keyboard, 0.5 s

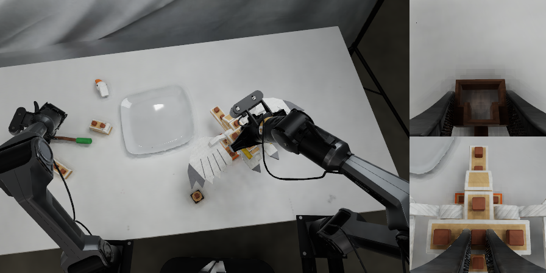R 75 665 306, -29 86 41, 82 1 57, 13. L -606 822 371, -63 77 7, 13 1 99, 41. Camera 840, -5 92 40, 100 6 0

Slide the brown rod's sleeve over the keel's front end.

R> d4 r10 s1 q4 x13 L> d15 r26 s2 l2 x41
